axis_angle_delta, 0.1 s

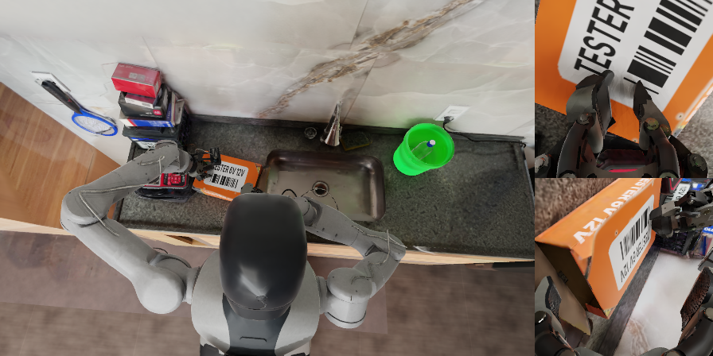R 334 71 101, 29 83 -47, 16 44 88, 121. L 426 249 68, 12 -40 -91, -96 -27 -1, 18. Camera 44 -19 1195, 32 2 -95, 7 -100 1

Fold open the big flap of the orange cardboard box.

right position: -0.1 0.0 -0.3; rotation: 0.57 0.70 0.43 0.2
left position: -0.4 0.3 -0.4; rotation: 0.59 0.78 0.19 0.9; gripper: 1.8
